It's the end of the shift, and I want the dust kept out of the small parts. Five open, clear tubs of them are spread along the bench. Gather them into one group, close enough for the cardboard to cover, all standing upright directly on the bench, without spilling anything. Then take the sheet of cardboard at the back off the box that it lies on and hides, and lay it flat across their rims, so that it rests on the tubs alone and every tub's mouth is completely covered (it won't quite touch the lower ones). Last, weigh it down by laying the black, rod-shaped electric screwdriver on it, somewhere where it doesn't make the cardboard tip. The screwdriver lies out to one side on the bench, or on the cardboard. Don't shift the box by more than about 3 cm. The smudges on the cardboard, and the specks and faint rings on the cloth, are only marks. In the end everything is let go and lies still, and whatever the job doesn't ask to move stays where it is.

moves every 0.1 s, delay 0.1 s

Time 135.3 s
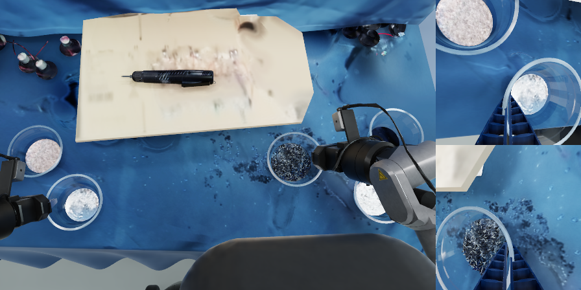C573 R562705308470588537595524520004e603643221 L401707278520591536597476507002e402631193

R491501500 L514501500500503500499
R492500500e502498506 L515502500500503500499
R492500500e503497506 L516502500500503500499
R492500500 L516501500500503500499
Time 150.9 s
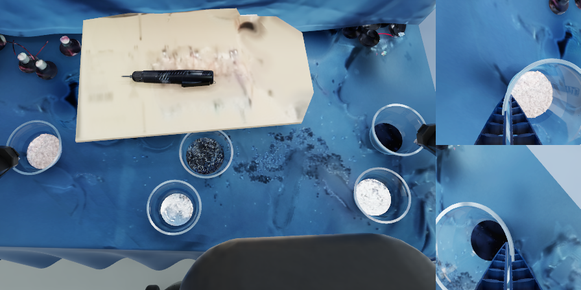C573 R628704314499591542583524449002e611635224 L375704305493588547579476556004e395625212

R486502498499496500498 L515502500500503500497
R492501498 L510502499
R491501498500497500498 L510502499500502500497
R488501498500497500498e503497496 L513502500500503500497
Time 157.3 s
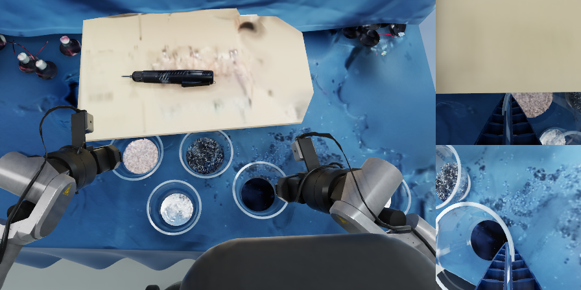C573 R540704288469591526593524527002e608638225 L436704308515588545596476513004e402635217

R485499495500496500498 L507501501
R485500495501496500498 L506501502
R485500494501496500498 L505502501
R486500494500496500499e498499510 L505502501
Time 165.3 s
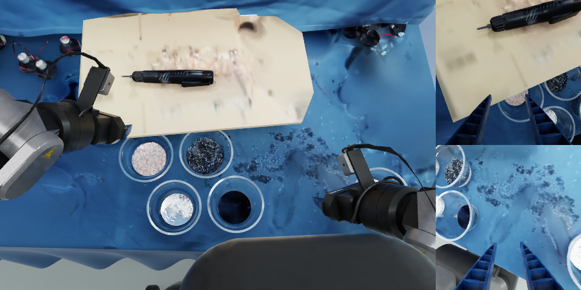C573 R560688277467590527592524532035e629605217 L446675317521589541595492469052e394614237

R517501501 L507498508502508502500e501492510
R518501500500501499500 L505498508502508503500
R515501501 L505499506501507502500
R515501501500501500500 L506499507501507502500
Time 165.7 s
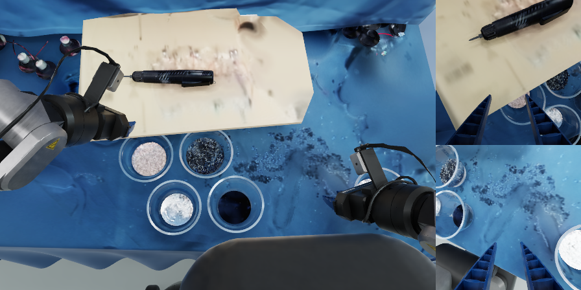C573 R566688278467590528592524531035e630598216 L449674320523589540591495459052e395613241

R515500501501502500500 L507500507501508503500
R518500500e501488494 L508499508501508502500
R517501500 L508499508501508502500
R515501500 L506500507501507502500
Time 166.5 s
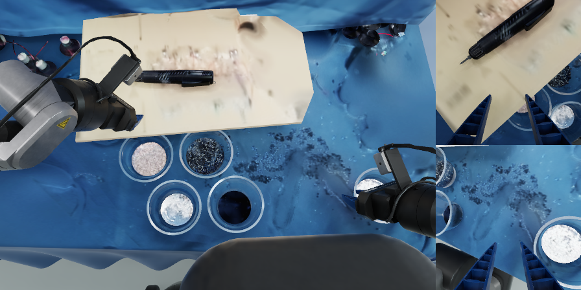C573 R577688278467590530592524529035e631588214 L453674325525589537580503440052e398611248

R515502500500502499500 L507500507501507502500
R514502500 L507500507501507502500
R515502501 L507500507501508502500
R517502501501501500500 L508499508501508502500
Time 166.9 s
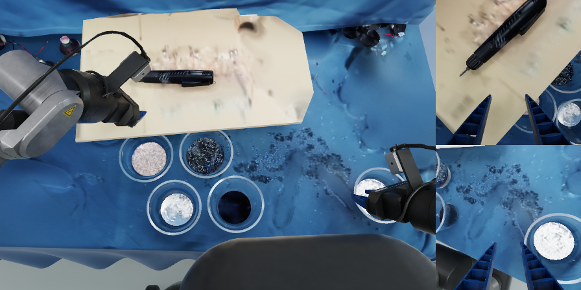C573 R582689279467589531593524528035e631584214 L455674328526590536572507431052e401611252

R517503500 L507500508501508502500
R515503499 L507500507501507502500
R514503500500501499500 L507500506501507502500e505494509
R515503501 L507500507501508503500e505493510
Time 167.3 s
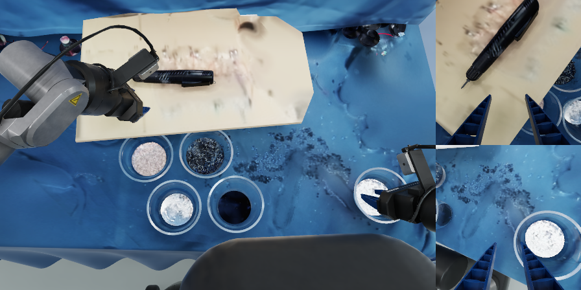C573 R588690279468589532593524527035e631582213 L458674331527590534564510424052e404611255

R516503501500502500500 L506499509502508503500
R516504502 L508499509502509503500
R513503502 L507500506501508502500
R513504501e500508491 L507500506501507502500
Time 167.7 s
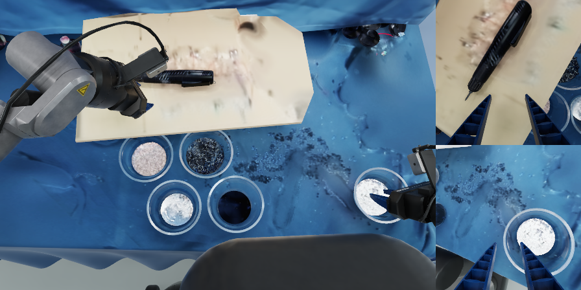C573 R593691279468589532593524526035e631582212 L460673334527590533554514417052e406609259

R514505501501501500500e500510490 L507500507501507502500
R515505502 L508499508501508503500
R515505501500502500500 L507499508501508503500
R513504500 L507500507501507502500
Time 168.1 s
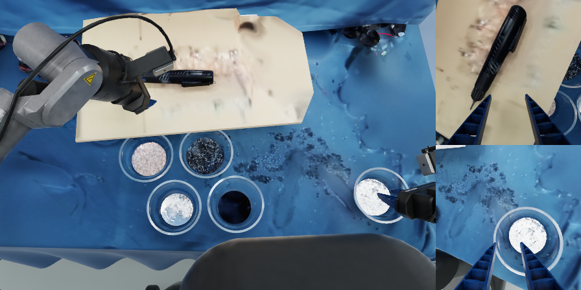C573 R599693279468589533594524525035e631586209 L462673337527591531544517412052e409609262

R512505500 L507500507501507502500
R513506501501501500500 L507500507501508502500e508492509
R514506501 L508500508501509502500e508491510
R514506500 L506499509501509503500
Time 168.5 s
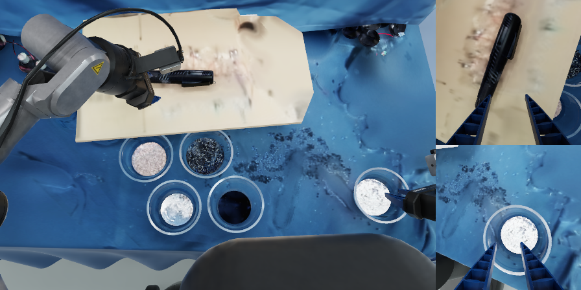C573 R604695280469589534594524524035e631589207 L465673340528591529534519408052e413607265

R512505501500502500500 L507499507501507503500
R511505501 L507499506501507502500
R511505500 L506500507501507502500
R511505500 L506500507501506502500
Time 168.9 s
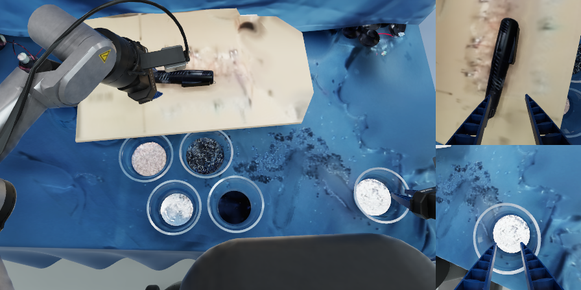C573 R609697280469588535594524523035e630592205 L467673343528592528523522405052e416606268

R510504501 L506500506501506502500
R509504501500501500500 L505500505501506502500
R508504501e498510495 L505500504501505502500
R506503499e498509495 L505500503501504501500
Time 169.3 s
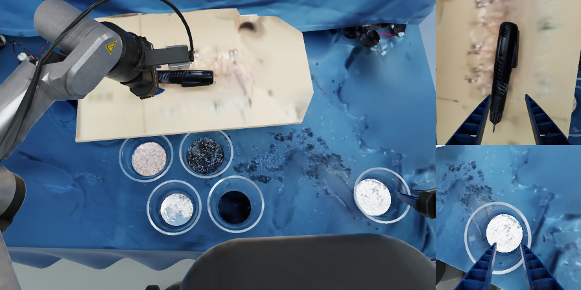C573 R613698280470589535595524522035e630595205 L468673345527592527515523404052e419606270

R506502501 L504500503501504501500
R507502502501501500500 L504500504500504502500e505493505
R506502501 L505500504500504501500e506492505
R505502499 L504499504501504501500
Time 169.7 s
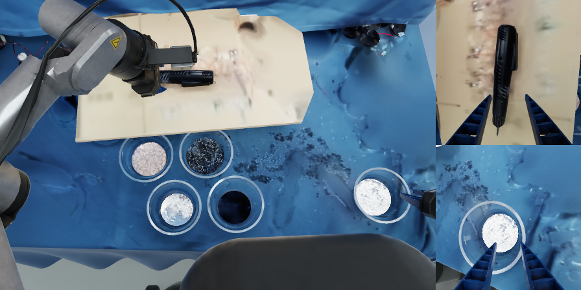C573 R615700280470588536595524521035e629598203 L470673346527593526509524403052e421604272

R505502500 L502500503501503501500
R505502500 L504500503501503501500
R504502500 L504500503501503501500
R504502500 L504500503500503501500
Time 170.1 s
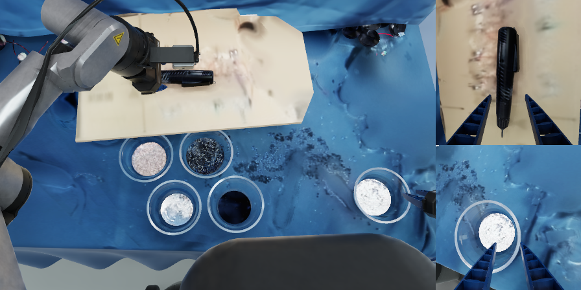C573 R617700280470588536595524521035e629599203 L470673347527593525505525403052e423603273

R504502500 L503500503500503501500
R504502500 L503500502501503501500
R504503499 L503500502501503501500
R505503499500501501500 L503500503501503501500
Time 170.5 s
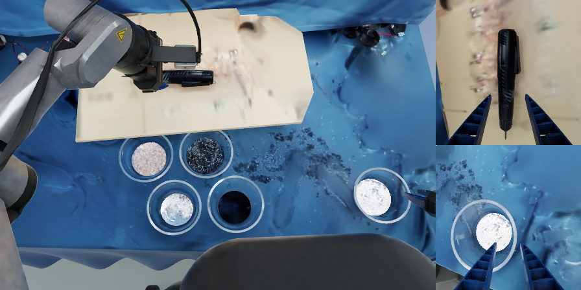C573 R619701281470588536595524521035e629600203 L471673348527593525501525403052e424603273

R504502499 L503499504500503501500
R503501500 L503500503500503501500
L503500501
Le500495501
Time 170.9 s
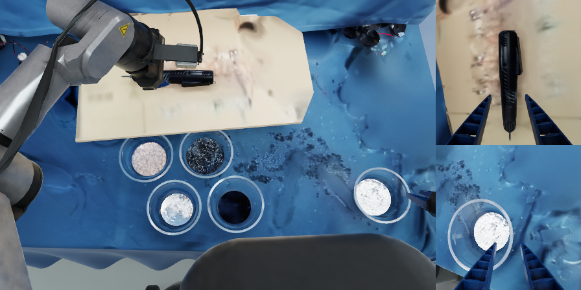C573 R620702280470588537595524520035e628601203 L472673349527593524498526403052e426603274

hold
hold
hold
hold
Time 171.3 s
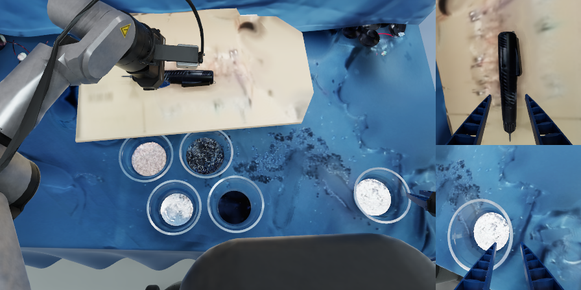C573 R620702280470588537595524520035e628601203 L472673349527593524497526403052e426602275

hold
hold
hold
hold
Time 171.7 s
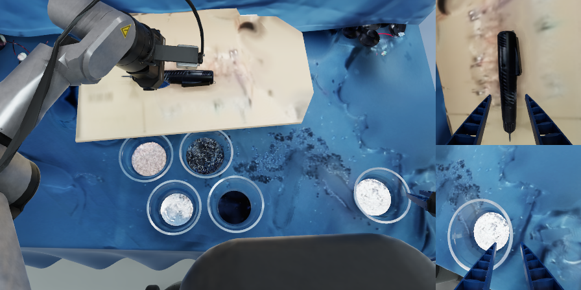C573 R620702280470588537595524520035e628602203 L472673349527593524497526403052e426602275

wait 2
R498506502 L502505502
R497511505 L504511503
R496513506 L505514503
R497508505 L502510501
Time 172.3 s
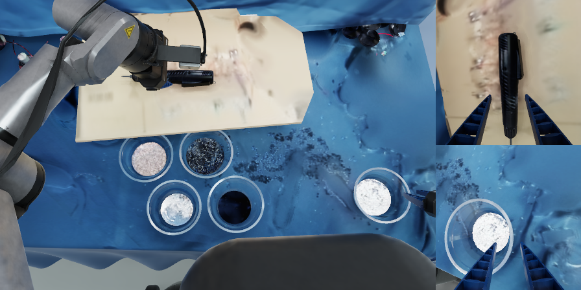C573 R619704281469588536595525520035e628604204 L474675350527593524497526404052e428603275

R497509504500500499490 L502510501
R497511505500500499490 L503512503
R496511505501500500494 L504514502500499501500
R497510505 L503512502
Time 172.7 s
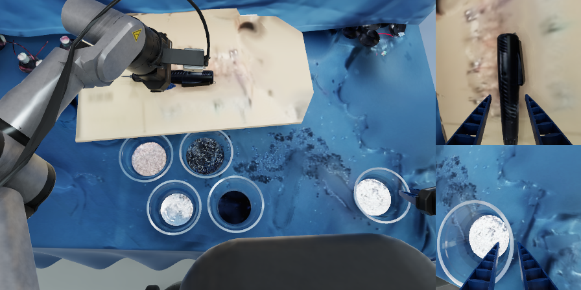C573 R618708283470588536595524521027e628607206 L475679351527593524497526404052e431605276

R497509504 L503511501
R497508504 L502510502
R498507504 L502509501
R499504502500500500474 L501505500500500500460
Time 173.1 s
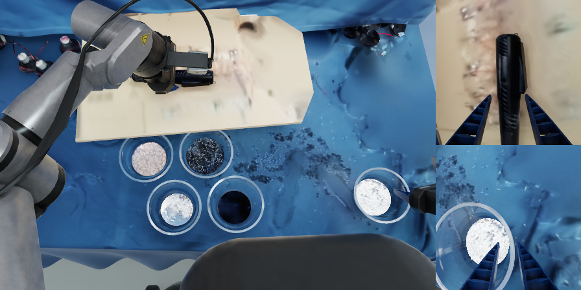C573 R617712285470588537595524521026e627610207 L476683352526593525498526404052e433606276

R500501501500500500474 L499502500500500500460
R500501500500500500487 L499501500500500500462
L499501500500500500462
L499501500500500500462
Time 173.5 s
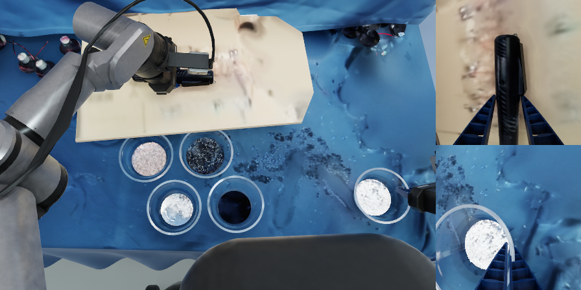C573 R616712285470588537595524521002e626611208 L477684352527593525498526404039e434607276

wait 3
R500494499 L499496500
R500488499 L499491500
R501484501 L499486500
R501483502 L502483502
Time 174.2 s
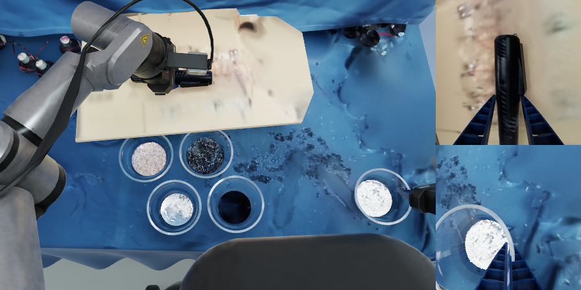C573 R616710284469588537595524521002e627609207 L476683351526594524498525403039e433606276

R501486501 L503483503
R501492501 L503489502
R501496501 L502493502
R500497502 L502496501
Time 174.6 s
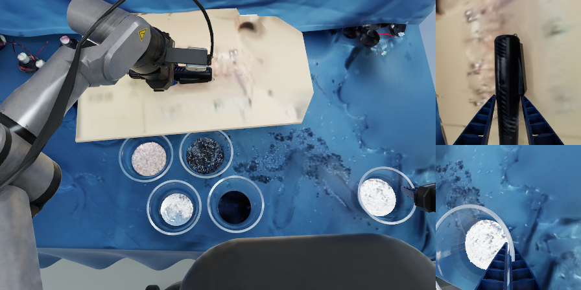C573 R616706284470588537595524521002e628605207 L476679351526593524498526403039e432604276

R500498502 L502496501
R500498502 L502496501
R501498502 L501496502
R501498502 L501496502
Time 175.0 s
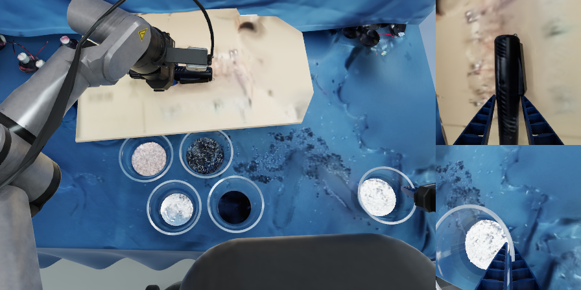C573 R616706285470588537595524521002e628605207 L476679351526593524498526403039e432604276

L501498501
hold
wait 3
R494500502 L496500498500498500490
R488500504 L491500495500496500490
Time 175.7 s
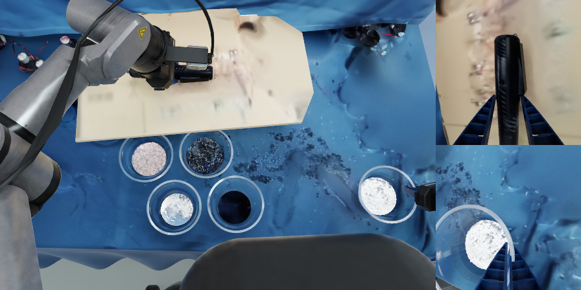C573 R616705285470588537595524520002e628605207 L476678351527593525499526403039e432604276

R485500505 L487501494500495501490
R485501505 L487502493500495501490
R488501504 L491502495500496500490
R488500505 L490502495500496500490
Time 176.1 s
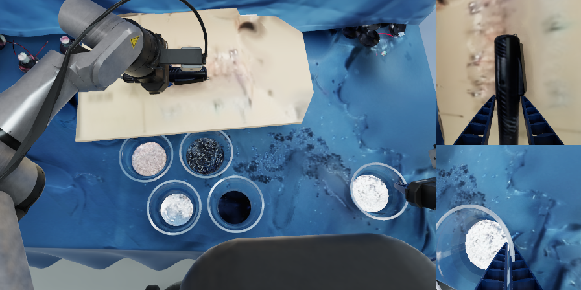C573 R611706287470588537595524520002e629605209 L472678349525593526505526404039e426604274

R487500505 L489501494500495501490
R485500506 L487501494500495501490
R485500505 L487502493500495500490
R488500505 L489502495500496500490
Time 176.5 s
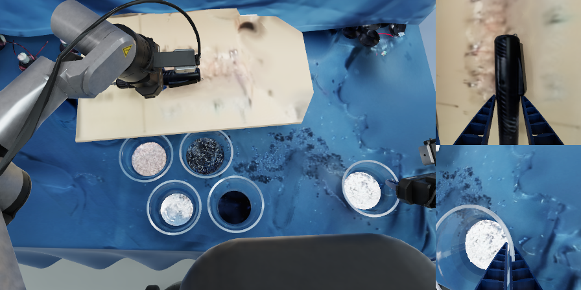C573 R606706289470588537595524520002e629604210 L468678347523593528512526404039e422604272

R489500504 L490502495500495501490
R490500504 L489501494500494501490
R489500504 L486501492500494501490
R489500504 L485502492500494500490
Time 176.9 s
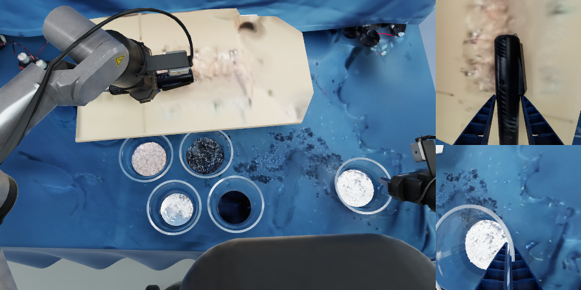C573 R602706290470588537595524520002e629605212 L464678345520593530520526405039e418603270

R489500504 L485502493500494500490
R489500504 L485501493500494500490
R491500503 L489500495501496500490
R490500503 L489501495501495501490
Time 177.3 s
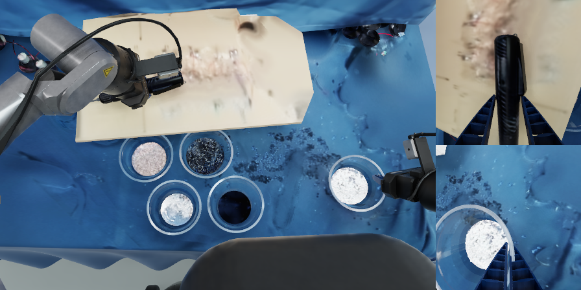C573 R599706292470588537595524520002e629606213 L459678342518593531527526407039e413603267

R490500503 L488501494500494501490
R488500503 L486501493500494500490
R488500503 L485502492500494500490
R488500503 L486501493500494501490
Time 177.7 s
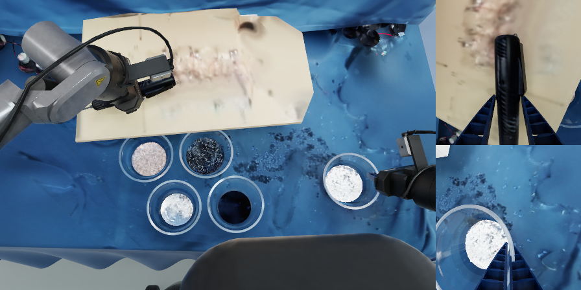C573 R595705293470588537595524520002e628607214 L454678339515593533535526410039e409602264

R489500504 L487501493500494501490
R491501503 L489501494500495500490
R490500503 L488501494500495500490
R489500502 L488500494500494500490
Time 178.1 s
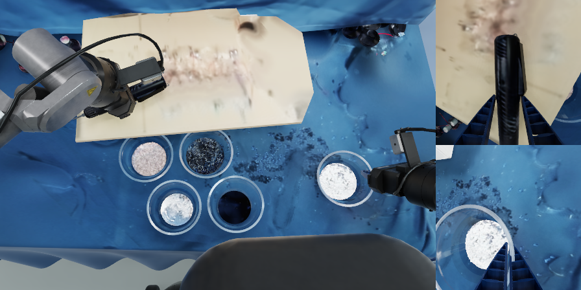C573 R592705295470588537595524520002e628609216 L449678336512593534542526413039e406601261

R488500503 L486501494500494501490
R489501503 L486501493500494501490
R489500504 L486501493500494500490
R488500504 L485501493500494500490e492503490
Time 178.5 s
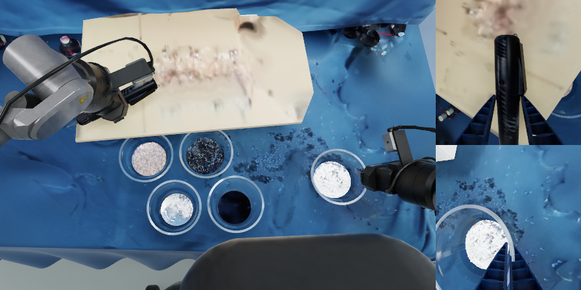C573 R588706296470588537595524520002e627611217 L444678334509593534550525417039e403600258

R490500503 L488500495501495501490e494503492
R490500502 L489501494500495500490
R490500503 L488501493500494500490
R488500503 L486501492500493500490
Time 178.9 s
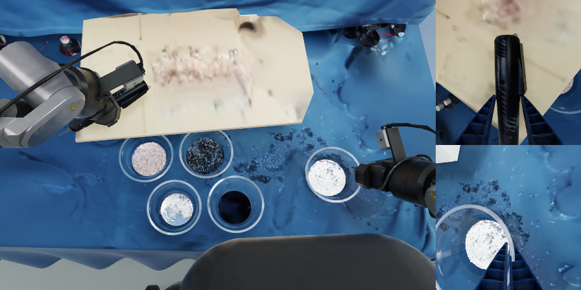C573 R585705297470588537595524520002e626613218 L439678331507593535556526421039e400600255

R488500504 L486500492500494501490
R488500503 L485500493500494501490
R488500504 L486501493500494500490
R490500503 L489501495500495500490
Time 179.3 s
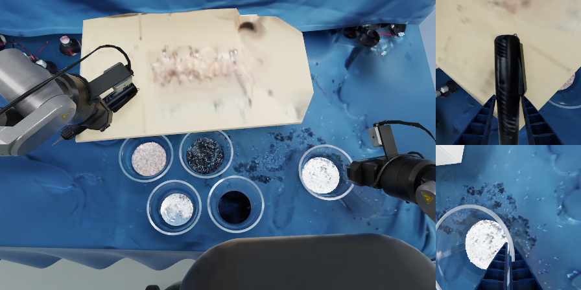C573 R581706299470588537595524520002e625615219 L434678328503593535563525427039e397599252

R490500503 L489500495501495501490
R490500503 L487500494501494501490
R488500503 L485501493500494500490
R488500503 L486501493500494500490
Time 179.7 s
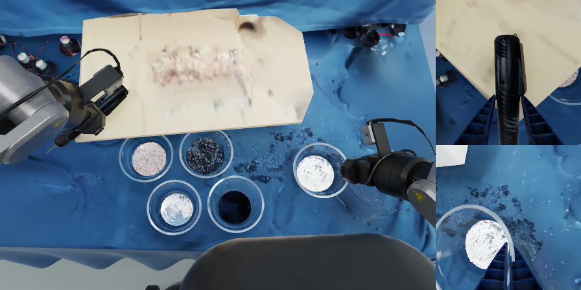C573 R578706300470588537595524520002e624618220 L430678326500593536569526432039e395598249

R488500503 L486500492500494500490
R489500504 L486501492500494501490
R491500503 L488500495500495501490
R490500503 L489501494500495500490
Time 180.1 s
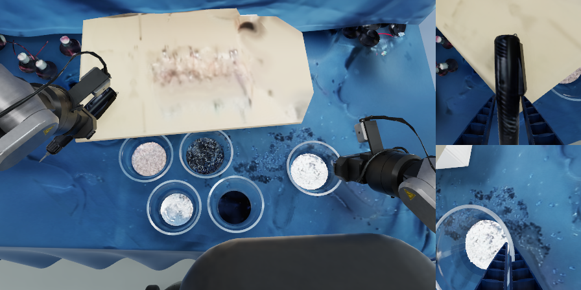C573 R574706302470588537595524520002e622620222 L424678323497593536574526438039e393596246

R489500503 L487500493500494500490
R488500504 L486501492500494501490
R488500504 L486501493500494501490
R488500503 L486501493500494500490
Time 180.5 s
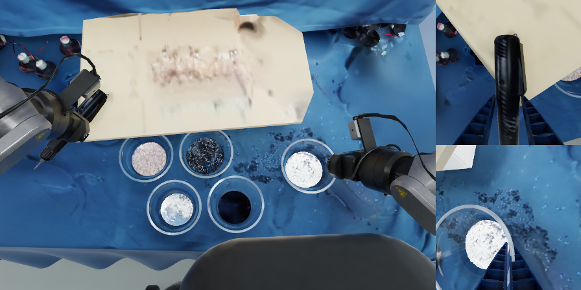C573 R571706303470588537595524520002e621623223 L420678320494593535579526445039e392595244

R488499503 L485500493500494500490
R491499503 L489500494500495500490
R490500503 L489501494500495500490
R489501503 L488502493500494500490
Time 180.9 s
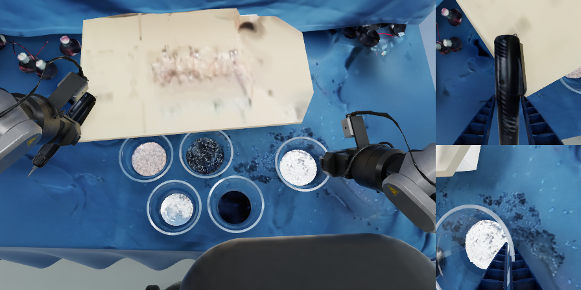C573 R567705304470588537595524520002e619625225 L415678318492593535583526451039e390593241

R488500504 L486502492500493501490
R488499504 L486502493500493501490
R489500504 L485501493500493501490
R488500504 L485501492500493500490
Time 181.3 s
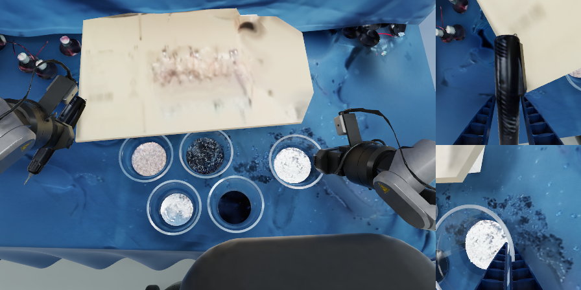C573 R563706306470588537595524520002e617627227 L410679315488593534588526460039e389592239

R492500503 L490501495500496500490
R492500503 L491504495500497501490
R491501503 L490507494500496500490
R488500503 L487509493500496501490
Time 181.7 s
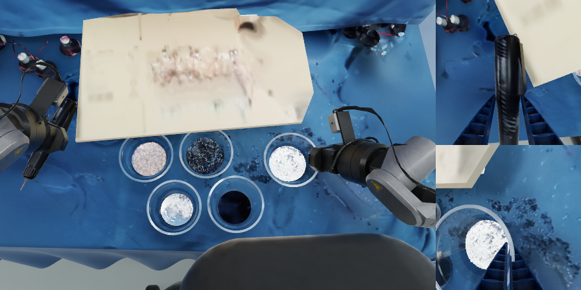C573 R560706307470588537595524520002e615629229 L406679313486593533590526465039e388591237

R488500504 L487510493500495501490e498505494
R488500504 L487510493500495500490
R488500504 L488510493500496500490
R492500502 L492506495
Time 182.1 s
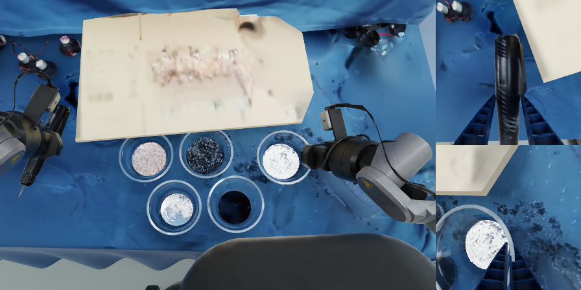C573 R556706309470588537595524520002e613631231 L402683310484593532592525471039e388592235

R493500502 L493508496
R493500502 L493512497
R491500503 L492515495
R491500503 L494515495
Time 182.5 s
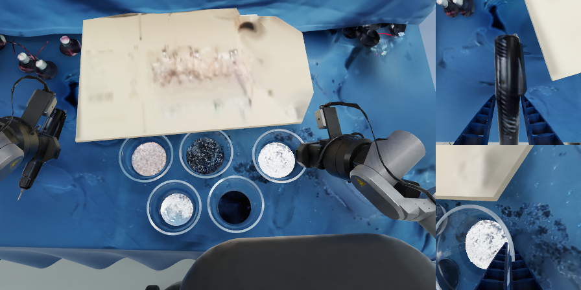C573 R553705310470588537595524520002e611633232 L399686309484593533593526473039e388593234

R491500503 L494515496
R491500503 L494516496
R491500503 L494516495
R491500503 L494515495
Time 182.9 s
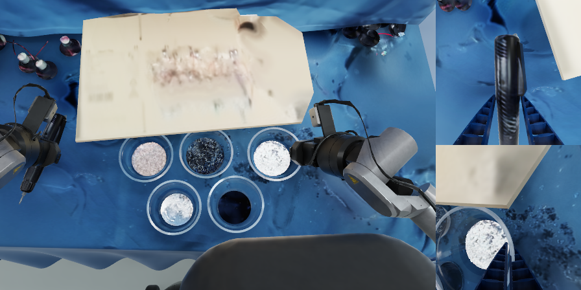C573 R550705311470588537595524520002e609634234 L397692308484593533593526473039e388595233

R494500502 L494515496
R495501501 L495516496
R496501501 L495516496
R496500501 L495516496
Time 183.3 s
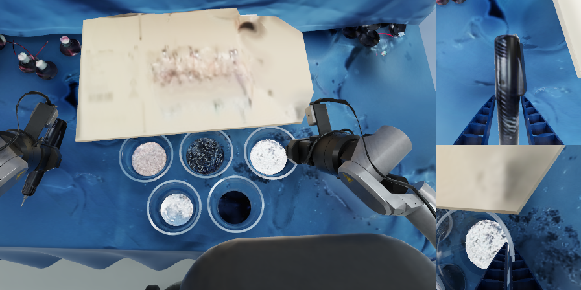C573 R548706312470588537595524520002e608635235 L395697307484593533593526473039e388598233

R496500501 L495516496
R496500501 L496516495
R496500501 L495516496
R496500501 L495516496
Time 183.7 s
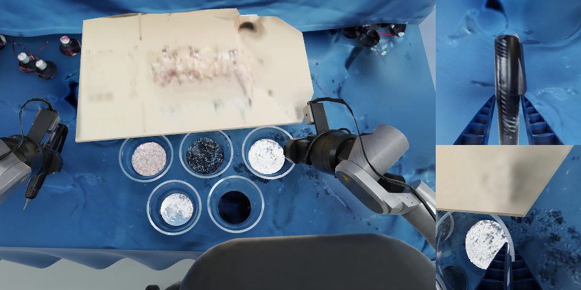C573 R547705312470588537595524520002e607636236 L394703306484593533593526473039e388601233

R496502501 L495516496
R496504501 L496516496
R495504501 L495516496
R495504502 L495516495
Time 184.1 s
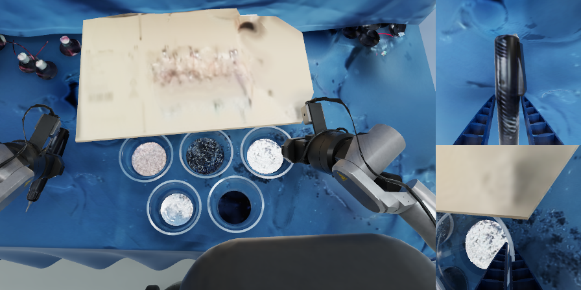C573 R546706312470588537595524520002e606636236 L392709305484593533593526473039e389604233

R495503502 L496513495
R497506501 L498514496
R497509501 L498515498
R498508500 L498513497
